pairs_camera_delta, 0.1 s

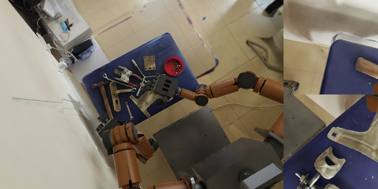R 68 17 1377, -26 52 82, 55 77 -32, 69, tips -86 -65 155, -129 -154 148, -95 -162 150, -37 -90 43, -19 -109 34. L -202 178 1378, -12 -2 99, -98 -14 -13, 76, tips -94 68 154, -121 147 153, -97 166 151, -37 91 42, -18 109 35. Camera 1474, 0 -10 -99

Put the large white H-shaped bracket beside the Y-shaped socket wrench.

R: position x=-2 y=+1 z=+12 rotation rx=+0.1 ry=+0.1 rz=+0.9 grip=-3 thumb thumb_x=+0 thumb_y=+0 thumb_z=+0 index index_x=+0 index_y=+0 index_z=+0 middle middle_x=+0 middle_y=+0 middle_z=+0 ring ring_x=+0 ring_y=+0 ring_z=+0 | L: position x=+0 y=+0 z=+0 grip=-1 thumb thumb_x=+0 thumb_y=+0 thumb_z=+0 index index_x=-1 index_y=+1 index_z=+0 middle middle_x=-1 middle_y=+1 middle_z=+0 ring ring_x=+0 ring_y=+0 ring_z=+0 little little_x=+0 little_y=+0 little_z=-1
